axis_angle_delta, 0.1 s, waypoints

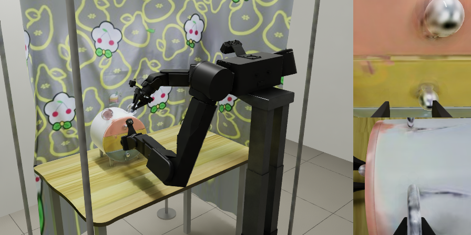R 583 146 267, 12 68 -73, 99 -17 1, 9. L 513 250 136, 93 -11 -35, -12 -99 -1, 34. Camera -940 1160 878, 72 -61 -34, -65 -76 0

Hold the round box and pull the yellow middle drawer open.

right position: -1.0 0.9 -0.7; rotation: -0.37 0.29 0.88 1.9; gripper: 0.5
left position: 0.0 -0.8 -0.6; rotation: -0.36 0.60 -0.72 1.0; gripper: 0.9
